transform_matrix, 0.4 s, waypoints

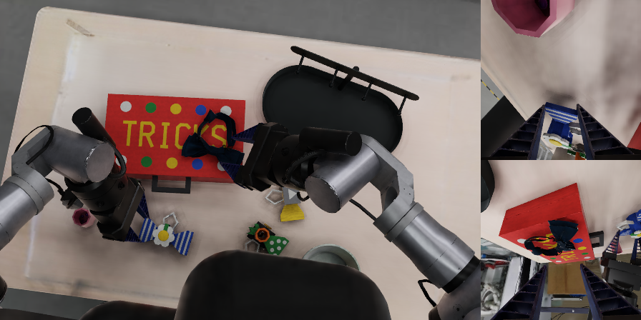R 350 56 137, 16 60 -78, -97 26 0, 51. L 193 217 26, -33 -27 -90, 94 -14 -30, 47. Camera 137 10 1222, 18 2 -98, 14 -99 0
right matrix: -0.203 -0.965 0.164 0.350 -0.757 0.261 0.600 0.056 -0.622 -0.002 -0.783 0.137; gripper: 0.051
left matrix: 0.045 0.942 -0.333 0.193 0.953 -0.140 -0.268 0.217 -0.299 -0.305 -0.904 0.026; gripper: 0.047

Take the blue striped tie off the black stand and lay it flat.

right matrix: -0.196 -0.968 0.159 0.350 -0.759 0.253 0.600 0.056 -0.620 -0.003 -0.784 0.137; gripper: 0.050
left matrix: 0.053 0.942 -0.332 0.194 0.950 -0.150 -0.272 0.218 -0.306 -0.301 -0.903 0.026; gripper: 0.060
